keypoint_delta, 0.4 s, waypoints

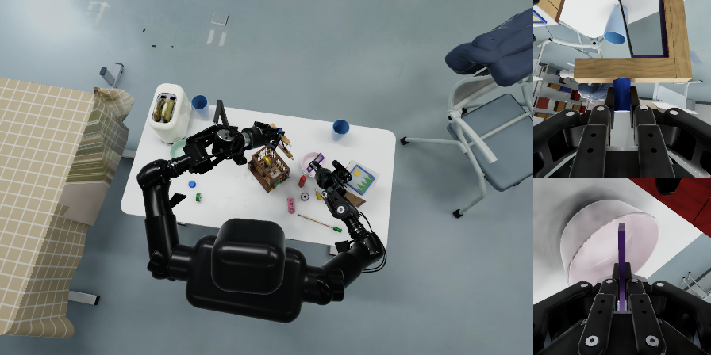R 207 1376 462, -13 72 68, -71 -55 44, 7. L 40 1108 496, 72 56 41, -59 19 79, 17. Camera 1444, -1 96 28, 100 1 0

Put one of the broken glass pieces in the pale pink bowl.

R499503501510508494492494505 L500500500508498489492503511
